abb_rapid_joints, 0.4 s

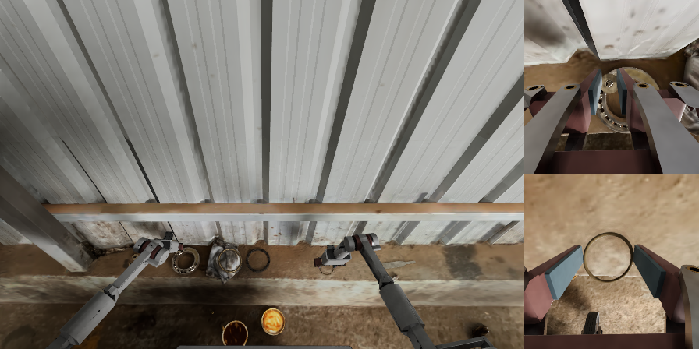R joints 118 -88 -100 -49 5 63 6, 567 -258 40, 23 1 -97, 3 -100 0, 59. L joints -92 -85 112 -77 6 52 -24, 628 364 80, 46 -1 -89, -3 -100 -1, 18. Torso joints 387. Base. Camera 113 -1 1039, 70 1 -71, 0 -100 -1
T_ROB_R: MoveAbsJ [117.6,-88.4,-100.1,-49.1,4.9,63.2,5.6], vmax, fine, tool0;
T_ROB_R: g_MoveTo 58.6;
T_ROB_L: MoveAbsJ [-92.4,-84.9,112.1,-76.6,5.5,51.7,-23.8], vmax, fine, tool0;
T_ROB_L: g_MoveTo 18.1;
Set_torso [387.0];
Set_base [0.0,0.0,0.0];

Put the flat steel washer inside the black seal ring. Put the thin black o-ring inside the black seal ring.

T_ROB_R: MoveAbsJ [117.8,-88.9,-100.6,-49.0,4.6,62.6,5.6], vmax, fine, tool0;
T_ROB_R: g_MoveTo 54.4;
T_ROB_L: MoveAbsJ [-92.3,-85.7,113.2,-77.9,6.5,53.2,-23.8], vmax, fine, tool0;
T_ROB_L: g_MoveTo 13.3;
